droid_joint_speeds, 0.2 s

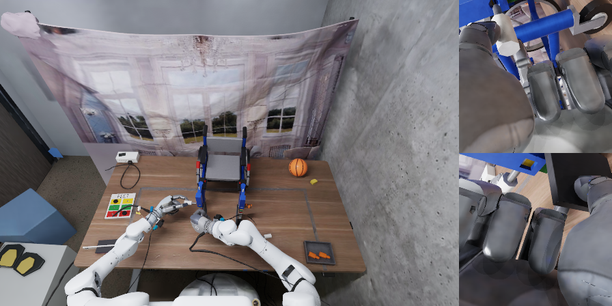R joints -31 -26 -45 -123 -120 56 19, 498 84 138, 87 -7 -48, -7 -100 1, 6, tips -49 -149 229, -47 -162 229, -25 -138 135, -4 -141 131, 14 -147 123. L joints 35 62 58 -81 -65 -25 -18, 553 171 171, -6 -100 -1, 88 -5 -47, 16, tips -58 150 218, -59 178 220, -30 148 124, -9 149 120, 11 155 112. Camera -74 -9 1244, 67 -3 -74, -1 -100 3

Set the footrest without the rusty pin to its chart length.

[0.00, -0.01, 0.00, -0.01, 0.00, 0.00, 0.00, 1.00, 0.000, 0.000, 0.000, 0.000, 0.000, 0.000, 0.000, 0.000, 0.000, 0.000, 0.000, 0.000, 0.000, 0.000, 0.000, 0.00, 0.00, 0.00, 0.02, 0.00, 0.00, -0.02, 1.00, 0.000, 0.000, 0.000, 0.000, 0.000, 0.000, 0.000, 0.000, 0.000, 0.000, 0.000, 0.000, 0.000, 0.000, 0.000]
